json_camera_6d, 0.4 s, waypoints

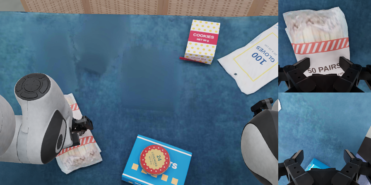R 282 113 675, 0 44 90, 29 86 -42, 85. L -208 128 881, 0 43 90, -97 23 -11, 66. Camera 870, 0 -43 -90
{"right": {"position": [0.282, 0.113, 0.675], "rotation": [0.958, -0.258, 0.123, 0.286, 0.860, -0.422], "gripper": 0.085}, "left": {"position": [-0.208, 0.128, 0.881], "rotation": [0.256, 0.872, -0.418, -0.967, 0.232, -0.107], "gripper": 0.066}}

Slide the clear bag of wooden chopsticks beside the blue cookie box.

{"right": {"position": [0.282, 0.114, 0.675], "rotation": [0.958, -0.258, 0.123, 0.286, 0.860, -0.423], "gripper": 0.085}, "left": {"position": [-0.191, 0.190, 0.853], "rotation": [0.258, 0.870, -0.419, -0.966, 0.233, -0.111], "gripper": 0.067}}
